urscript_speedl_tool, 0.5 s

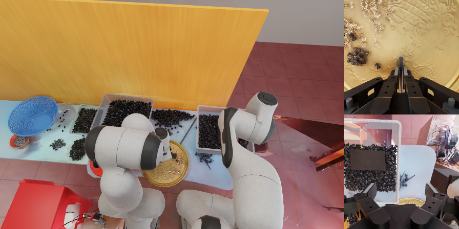R 326 857 389, -2 100 0, -7 0 -100, 85. L -55 1147 398, -3 100 2, -93 -2 -38, 6. Camera 1178, 1 86 52, 100 -1 0

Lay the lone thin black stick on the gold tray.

speedl(in_tool([0.000, 0.000, 0.000, 0.00, 0.00, 0.00]), a=5) # right
rq_move(0) # right
speedl(in_tool([0.000, 0.000, 0.001, 0.01, -0.01, 0.00]), a=5) # left
rq_move(177) # left
